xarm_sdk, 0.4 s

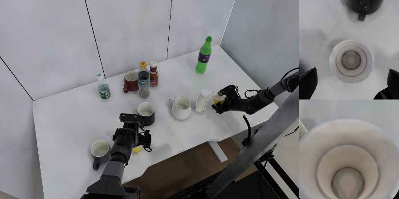R 246 -273 52, 65 9 -75, 14 -99 1, 57. L 197 200 126, 35 -20 -92, -48 -88 1, 89. Camera -176 293 921, 54 -24 -81, -40 -92 0
right.set_servo_cartesian([246.4, -272.9, 51.8, 179.2, -41.3, 8.7])
right.set_gripper_position(482)
left.set_servo_cartesian([197.1, 199.9, 126.4, 179.4, -23.6, -28.1])
left.set_gripper_position(756)

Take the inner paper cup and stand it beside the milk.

right.set_servo_cartesian([245.1, -273.9, 37.2, 180.1, -41.0, 7.4])
right.set_gripper_position(469)
left.set_servo_cartesian([198.4, 200.2, 126.2, 179.7, -23.7, -28.3])
left.set_gripper_position(755)
